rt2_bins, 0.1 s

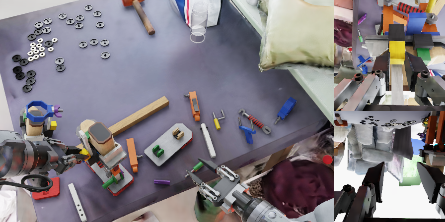R 411 -169 204, 92 32 -22, -34 94 -5, 44. L 540 83 248, 19 -58 -79, 95 31 1, 20. Camera 107 52 1030, 50 -23 -84, -42 -91 0

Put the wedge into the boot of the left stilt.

0 131 117 126 132 133 118 140 128 127 128 128 128 128 165
